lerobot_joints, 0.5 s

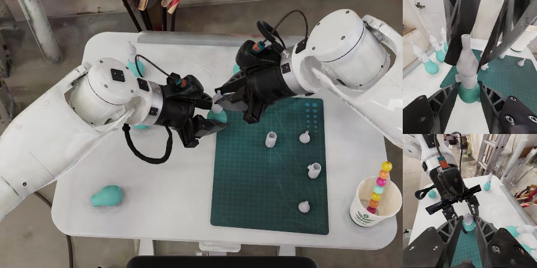R joints -31 -46 26 -93 36 40 46, 477 -2 142, 17 69 -70, 97 -25 -1, 20. L joints 47 -53 -33 -85 -28 26 -42, 478 1 66, 22 -73 -64, -96 -26 -3, 37. Camera 0 0 855, 49 4 -87, 3 -100 -2
{"right_j1.pos": -31.1, "right_j2.pos": -46.3, "right_j3.pos": 26.4, "right_j4.pos": -92.5, "right_j5.pos": 36.1, "right_j6.pos": 40.0, "right_j7.pos": 45.6, "right_grip.pos": 23, "left_j1.pos": 47.3, "left_j2.pos": -53.2, "left_j3.pos": -33.1, "left_j4.pos": -85.4, "left_j5.pos": -28.2, "left_j6.pos": 26.2, "left_j7.pos": -41.5, "left_grip.pos": 44}

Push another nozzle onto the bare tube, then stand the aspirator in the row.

{"right_j1.pos": -31.3, "right_j2.pos": -46.3, "right_j3.pos": 26.3, "right_j4.pos": -92.4, "right_j5.pos": 36.1, "right_j6.pos": 40.0, "right_j7.pos": 45.5, "right_grip.pos": 50, "left_j1.pos": 47.4, "left_j2.pos": -53.2, "left_j3.pos": -33.0, "left_j4.pos": -85.3, "left_j5.pos": -28.2, "left_j6.pos": 26.0, "left_j7.pos": -41.5, "left_grip.pos": 0}
